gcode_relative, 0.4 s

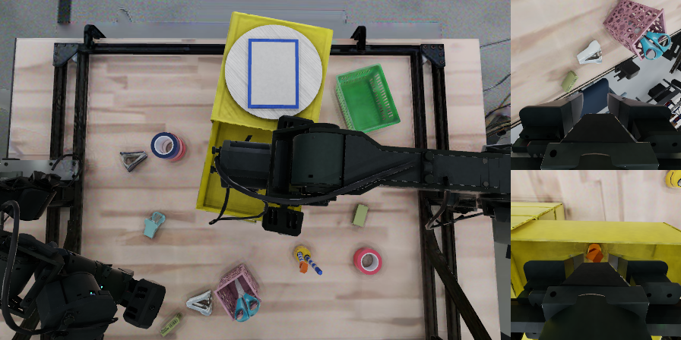R 29 -55 177, -1 5 -100, -99 16 2, 28. L -198 194 156, -50 -44 -75, -9 -83 55, 30. Camera 1 3 699, 8 -2 -100, 0 -100 2

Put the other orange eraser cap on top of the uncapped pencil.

T1 G91 G1 X-0.7 Y0.1 Z0.6 A0.2 B0.1 C0.1 S7.4
T2 G91 G1 X0.0 Y0.0 Z0.0 A0.0 B0.0 C0.0 S30.4
